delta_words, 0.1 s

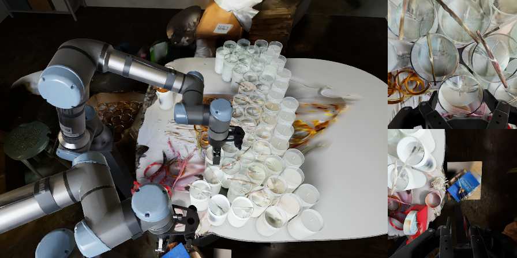R -85 779 153, 0 100 0, -9 0 -100, 28. L 91 891 489, 0 100 0, -4 0 -100, 88. Camera 1040, 0 82 57, 100 0 0

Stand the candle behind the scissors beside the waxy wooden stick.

R tipaway 0 open 1 L left 1 down 9 tipaway 0 close 3
